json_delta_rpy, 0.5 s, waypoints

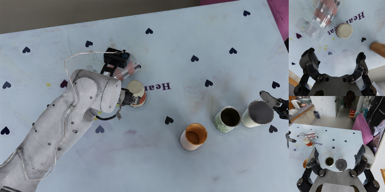R 456 -339 314, 92 28 -26, 29 -96 1, 120. L 507 85 157, 30 -13 -94, -35 -93 2, 120. Camera 228 21 904, 34 -2 -94, -6 -100 0

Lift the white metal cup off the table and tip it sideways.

{"left": {"position": {"x": 9.7, "y": -42.1, "z": -16.5}, "rotation": {"roll": 1.1, "pitch": 0.9, "yaw": 0.0}}}
